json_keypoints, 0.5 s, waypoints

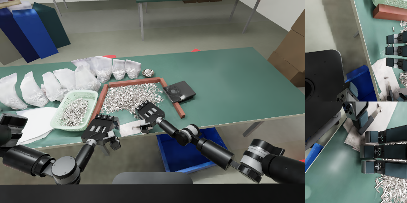R 501 48 14, -10 -9 -99, -99 -4 10, 8, tips -110 -72 125, -94 -92 117, -63 -100 115, -42 -120 111. L 376 204 76, -23 -7 -97, 84 50 -23, 105, tips -111 46 142, -152 164 132, -127 186 132, -100 204 124. Base. Camera 43 0 808, 63 0 -77, 0 -100 0
{"right": {"points": [512.8, 58.5, 133.2, 515.1, 48.3, 12.8, 486.8, 47.3, 15.7], "thumb": [-109.7, -72.2, 124.8], "index": [-94.1, -91.8, 116.7], "middle": [-63.1, -100.4, 115.3], "ring": [-42.1, -120.2, 110.5]}, "left": {"points": [403.3, 211.5, 193.0, 428.6, 234.8, 62.0, 324.0, 172.3, 90.6], "thumb": [-111.5, 46.5, 142.2], "index": [-151.7, 163.9, 132.2], "middle": [-127.1, 186.0, 132.2], "ring": [-100.5, 204.1, 124.3]}, "base": [0.0, 0.0, 0.000]}

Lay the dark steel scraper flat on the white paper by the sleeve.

{"right": {"points": [535.4, 41.1, 132.2, 537.4, 30.9, 11.9, 510.2, 29.6, 14.6], "thumb": [-109.7, -71.5, 125.4], "index": [-94.3, -92.0, 117.0], "middle": [-63.4, -100.7, 115.5], "ring": [-42.3, -120.6, 110.7]}, "left": {"points": [403.3, 211.5, 193.0, 428.2, 234.6, 62.2, 324.3, 172.5, 90.4], "thumb": [-111.6, 46.6, 142.1], "index": [-151.4, 163.5, 132.4], "ring": [-100.4, 203.9, 124.4]}}
